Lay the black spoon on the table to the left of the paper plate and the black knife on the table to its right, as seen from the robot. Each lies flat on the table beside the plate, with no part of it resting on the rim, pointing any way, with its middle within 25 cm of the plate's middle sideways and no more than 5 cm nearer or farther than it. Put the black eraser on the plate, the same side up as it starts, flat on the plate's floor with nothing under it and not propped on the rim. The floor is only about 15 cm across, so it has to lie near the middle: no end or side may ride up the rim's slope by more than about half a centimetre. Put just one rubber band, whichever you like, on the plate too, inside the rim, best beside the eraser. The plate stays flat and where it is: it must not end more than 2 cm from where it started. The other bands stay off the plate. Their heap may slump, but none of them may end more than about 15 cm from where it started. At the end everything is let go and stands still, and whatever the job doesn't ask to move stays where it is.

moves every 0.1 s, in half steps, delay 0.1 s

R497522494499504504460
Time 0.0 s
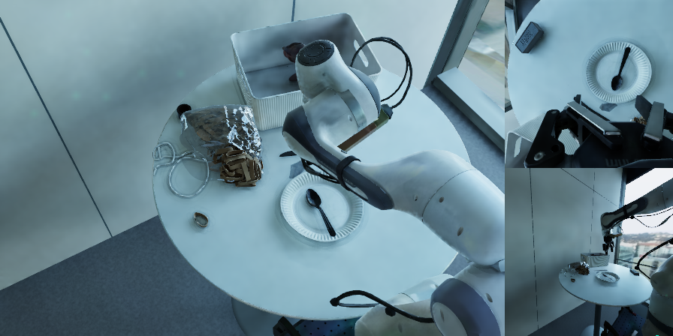C556 R553746424523597507420523445087e596678315

R496544488499506506460
R493568481499510510460
R491582475498514514464
R492586471498514516474
R494584469498516518484
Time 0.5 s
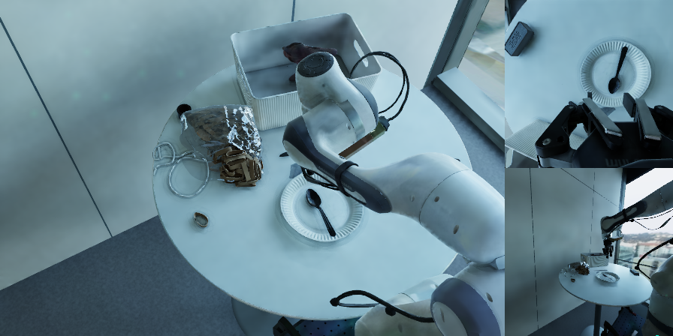C556 R552756423521598505418520447049e596678315

R494582467500516518494
R494580467500516518500
R494580467500516518500
R494580467500516518500
R494580471500516518500
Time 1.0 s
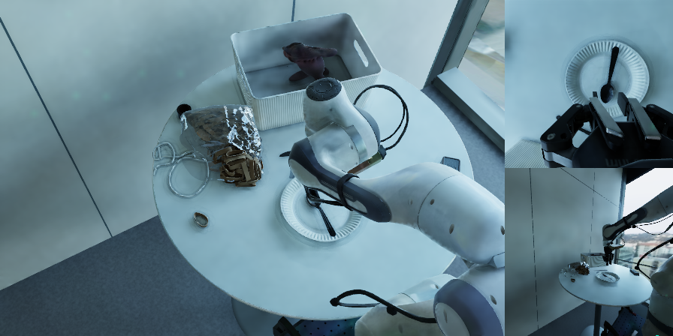C556 R551773418513599501412512453038e597679314

R497576474500516518500
R497556480502514514500
R498546484502512514500
R496538488502510512500
R497534490502510512500
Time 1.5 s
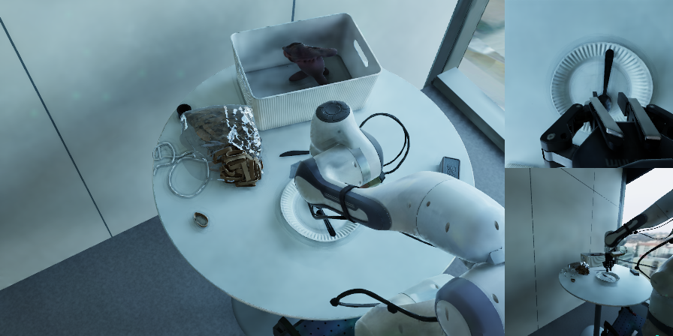C556 R550786415506600500409505459038e598679314

R499530492501510510500
R499522494501508508500
R498518496499508506500
R498516498499506506500
R498518500501506504500
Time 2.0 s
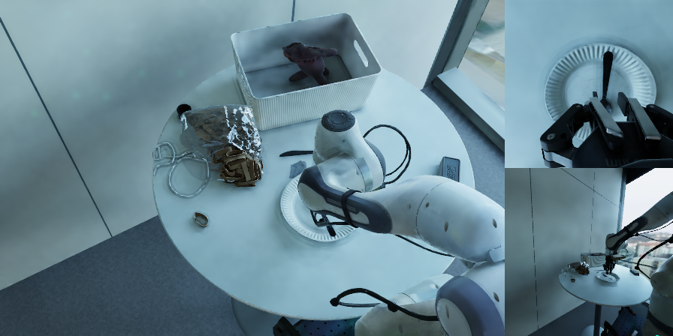C556 R550791414502600500408502462038e598679315

R498520502501504504500
R498522502
R498516502
R498510502
R500504502
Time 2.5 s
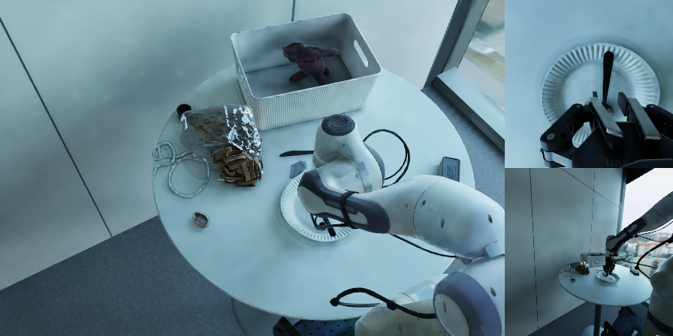C556 R550794414502600500408502462038e597678316

hold
hold
hold
hold
hold
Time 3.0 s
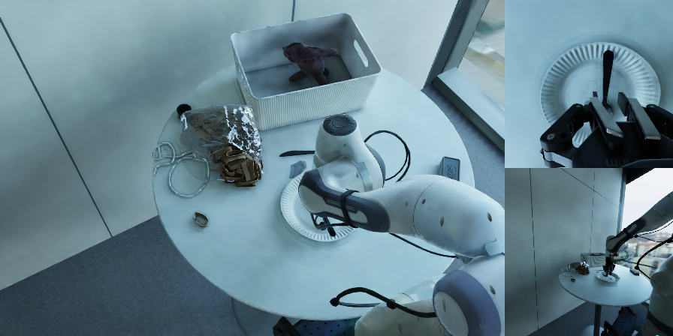C556 R550794414500600500407501463038e597678316

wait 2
R500508498
R500516498
R502522498500502500500
R502524498
R502520500
R500518502
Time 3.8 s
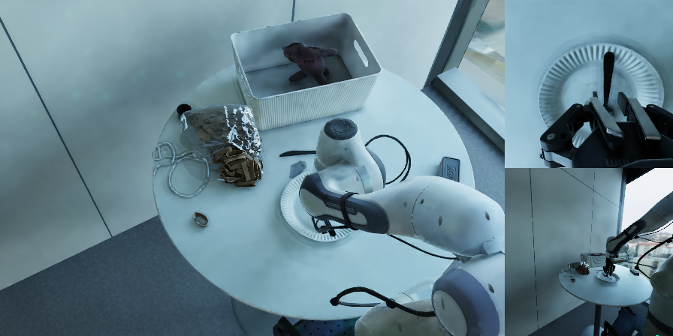C556 R550797413500600501407500464038e597678317

R498518502
R498520502
R500516502
R500512502
R500506502
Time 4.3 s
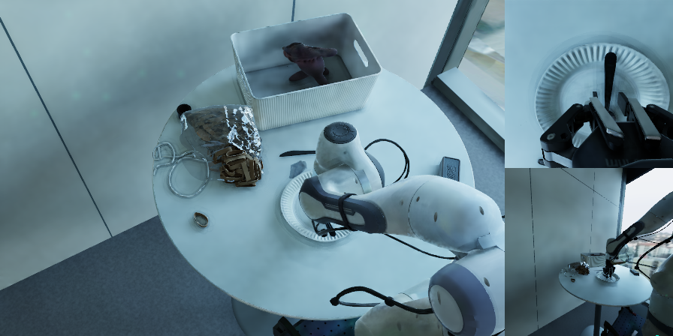C556 R550800413500600501407500464038e596678318

hold
hold
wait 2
R500502502500500500462
R500500502500500500462
R500500502500500500464
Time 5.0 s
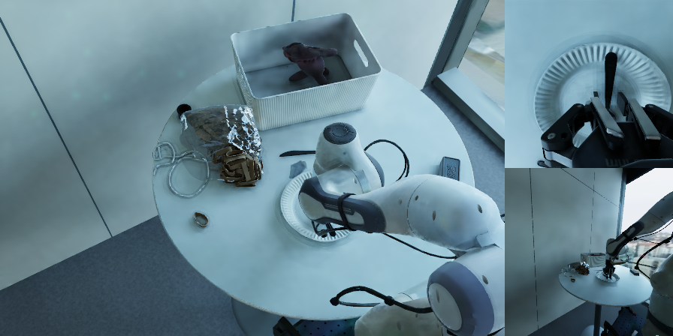C556 R550800413500600500407500464030e596678319

R500500502500500500475
R500498502500500500485
R500498500500500500490
R500498500500500500490
R500498500500500500490
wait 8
R500480500
R500460500
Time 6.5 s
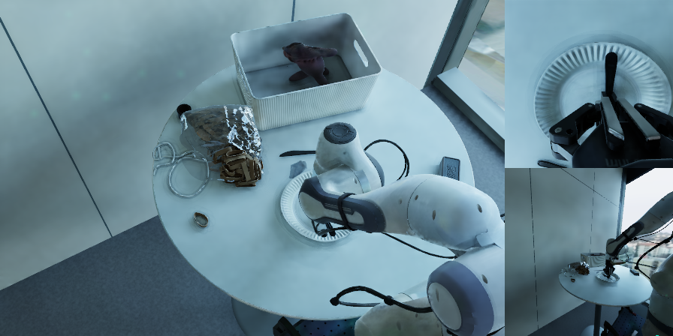C556 R550800414500600501407500465010e596678319

R491438493498496498490
R484422484498492498490
R462428471498488500490
R442442459500484500490
R427464449498484500490
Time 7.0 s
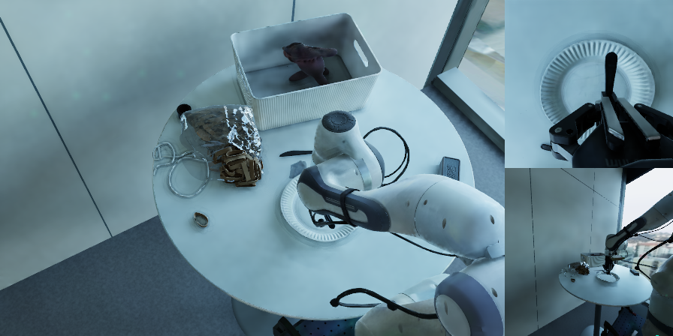C556 R547790414500600501407500462010e598678315

R422482444498484498490
R422492444498486498490
R422498446498486496490
R423500448498486496490
R421502450498486496490
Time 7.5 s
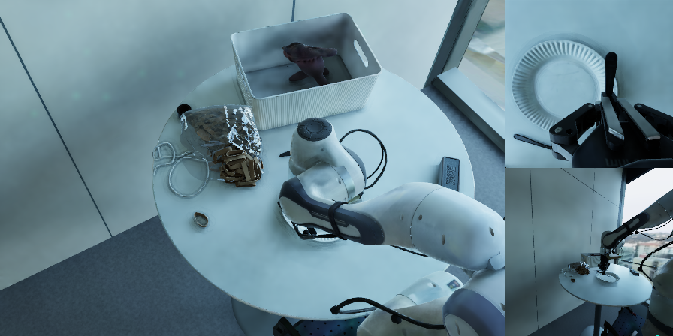C556 R533787406499600502412500453010e599679314

R426518455496488499490
R434532460496488499490
R450534472496492499490
R464540485498492498490
R475542491498494498490
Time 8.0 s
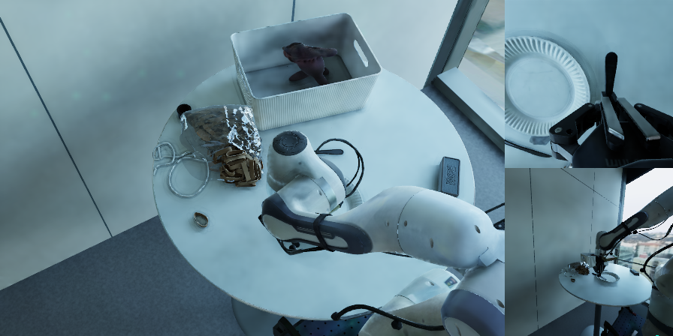C556 R522790399500600501416500446010e597678317

R481542492
R485540492500494500490
R489534491
R491530489
R495528491
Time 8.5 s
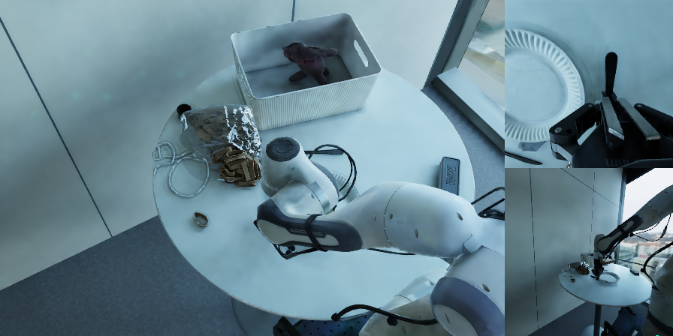C556 R520796399500600500416500445010e594677321

R495528491
R495528491
R497526490
R497520490
R497514490
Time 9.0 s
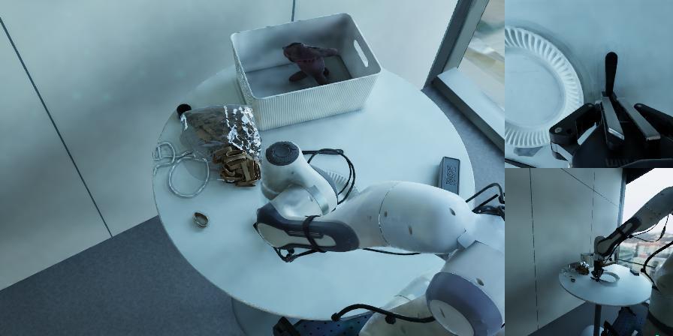C556 R520799399500600500417500445010e592677322

R497510490
R497510490
R497508492
R497506494
hold
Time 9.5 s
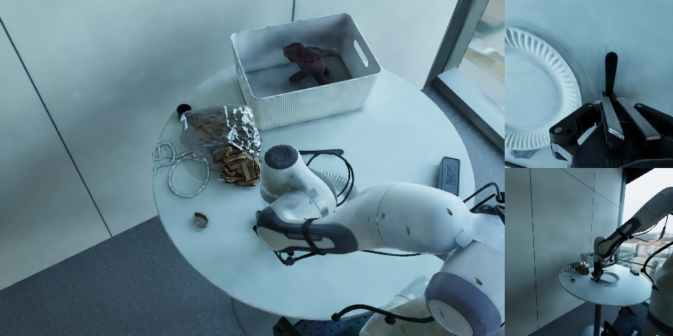C556 R519800398500600500417500444010e592677323

hold
hold
hold
R500500500500500500524
R500500500500500500524
R500500500500500500524
